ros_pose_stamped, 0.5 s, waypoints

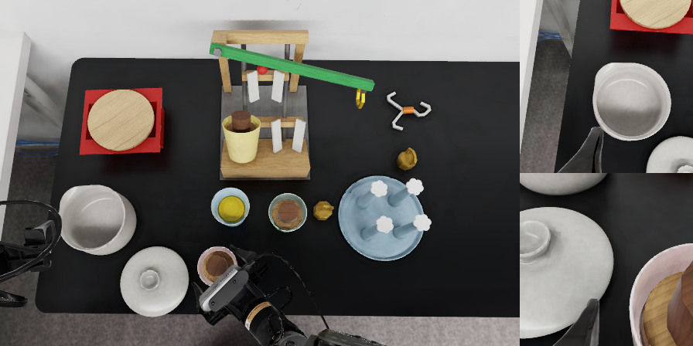R 193 72 64, 60 57 -57, 69 -72 0, 92. L 229 314 327, 55 4 -84, 8 -100 0, 85. Camera 149 -6 859, 28 -1 -96, -2 -100 0
right_pose: {position: {x: 0.1930, y: 0.0722, z: 0.0644}, orientation: {x: -0.821, y: -0.329, z: -0.432, w: 0.173}}
right_gripper: {position: 0.0921}
left_pose: {position: {x: 0.2286, y: 0.3141, z: 0.3274}, orientation: {x: -0.958, y: -0.036, z: -0.286, w: 0.012}}
left_gripper: {position: 0.0849}

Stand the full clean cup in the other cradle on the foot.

right_pose: {position: {x: 0.1932, y: 0.0702, z: 0.0612}, orientation: {x: -0.822, y: -0.331, z: -0.429, w: 0.172}}
right_gripper: {position: 0.0896}
left_pose: {position: {x: 0.2293, y: 0.3142, z: 0.3268}, orientation: {x: -0.958, y: -0.035, z: -0.284, w: 0.012}}
left_gripper: {position: 0.0858}
